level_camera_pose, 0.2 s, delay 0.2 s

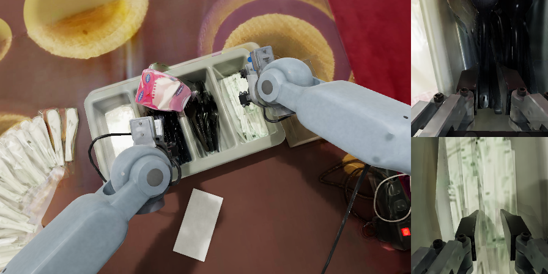R 125 731 305, -8 96 28, 96 0 27, 24. L -115 695 152, -5 94 35, 99 -1 16, 19. Camera 782, 0 97 25, 100 0 0
R531683326492596528596500527024 L471674288495594535599499516019

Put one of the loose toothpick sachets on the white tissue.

R531684326492596528596500527023 L470676288495593535599500515019
